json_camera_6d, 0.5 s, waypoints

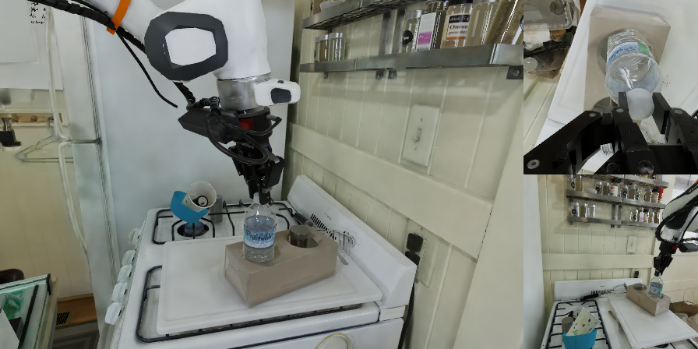R -4 38 569, 12 90 42, -60 -27 75, 27. Camera 451, 4 -95 -30
{"arm": {"position": [-0.004, 0.038, 0.569], "rotation": [-0.788, 0.340, -0.513, -0.604, -0.267, 0.751], "gripper": 0.027}}

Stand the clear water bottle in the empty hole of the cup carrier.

{"arm": {"position": [-0.005, 0.037, 0.569], "rotation": [-0.788, 0.341, -0.513, -0.605, -0.268, 0.750], "gripper": 0.048}}
